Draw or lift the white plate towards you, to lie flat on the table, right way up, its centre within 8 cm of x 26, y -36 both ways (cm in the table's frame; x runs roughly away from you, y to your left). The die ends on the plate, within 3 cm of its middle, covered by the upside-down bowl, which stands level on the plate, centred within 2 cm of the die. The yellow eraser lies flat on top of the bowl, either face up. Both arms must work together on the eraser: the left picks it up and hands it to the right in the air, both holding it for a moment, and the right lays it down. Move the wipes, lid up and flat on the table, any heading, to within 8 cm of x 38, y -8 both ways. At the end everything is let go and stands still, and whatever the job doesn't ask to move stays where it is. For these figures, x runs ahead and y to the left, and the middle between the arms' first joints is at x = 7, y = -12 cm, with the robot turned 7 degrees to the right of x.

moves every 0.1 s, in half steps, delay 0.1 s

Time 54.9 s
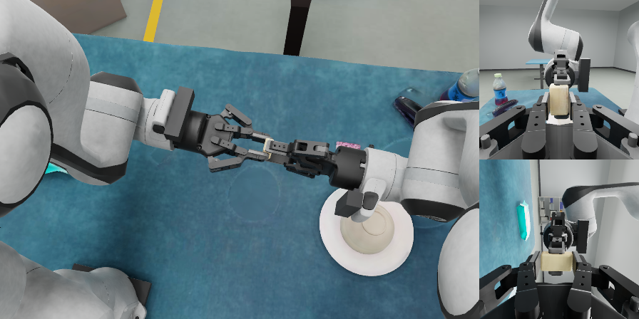C571 R512670312403501524499400500041e557562247 L510670313597501476476500403023e438562277

R503498502498500503460
R503498502
R503498502
R503498502
R503498502
R503498502
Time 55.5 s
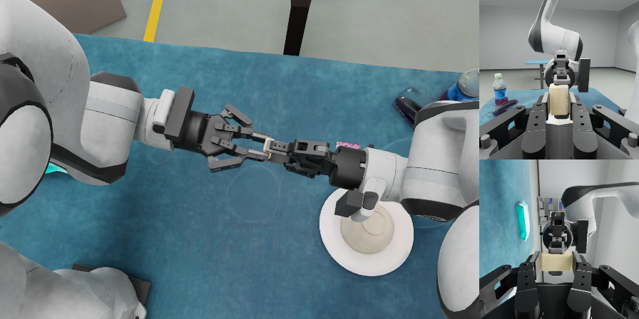C571 R512670313403500524500400500041e557562247 L510670313597501476476500403023e438562277

hold
hold
hold
L499500497500500500528
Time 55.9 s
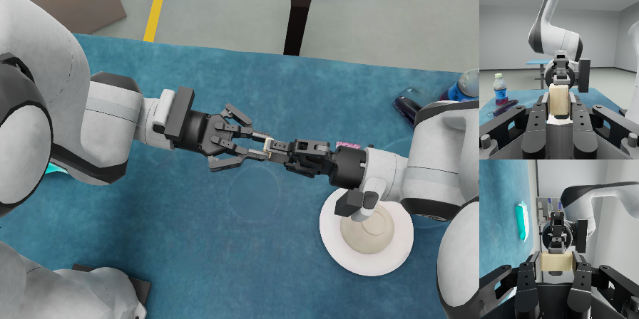C571 R512670313403500524500400500040e557563248 L510670313597501476476500403023e438562277

L499500497500500500528
L498500496500500500528
L497500498500500500519
R496500495 L496502499500500500507
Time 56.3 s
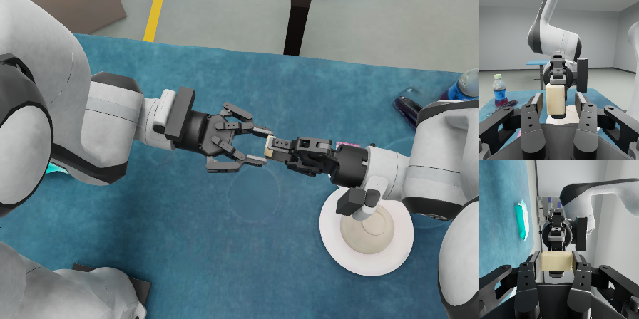C571 R513670314403500525501400502040e558563248 L510670312597500476476500403047e438562277

R493500493 L496502499
R493500493 L496502499
R493500493 L496504499
R493500493 L496504499
R493500493 L496504499
R494500491 L496504499
R496500492 L496504499
R507500490 L483504503501498503525
R521502487 L472504505501498503525
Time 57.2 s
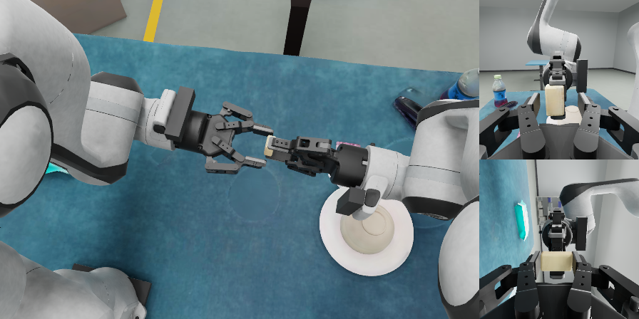C571 R513670314403500524501400502040e558563248 L511669312597500476476500403052e437562277

R541504479500498490490 L443508512502498508523
R561508474498498482490 L416510518503498514512
R562506477498500482490 L417508519503498514500
R559506477495500475490 L409510521503496521500
